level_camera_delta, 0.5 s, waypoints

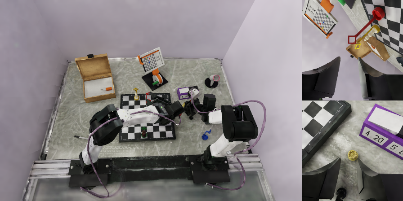R 232 925 518, -57 50 65, 76 3 65, 36. L 18 794 499, -18 50 85, -48 71 -52, 40. Camera 953, 2 86 52, 100 -2 0

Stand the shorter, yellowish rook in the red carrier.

R499487515505503500464 L500500500500500500499
